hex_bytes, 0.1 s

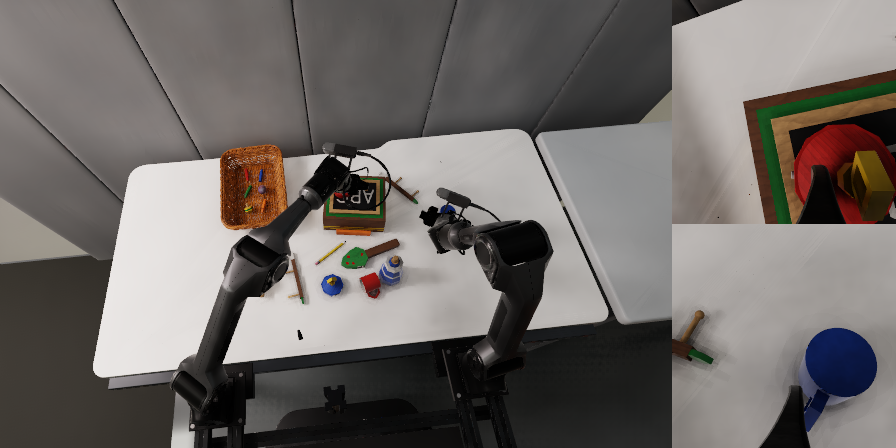R 303 920 502, 32 71 63, 89 0 -45, 65. L 11 859 579, 12 87 48, 97 0 -24, 39. Camera 982, -1 88 47, 100 1 0

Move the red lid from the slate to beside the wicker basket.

8008008008008008005757F97FF8038008008009D4
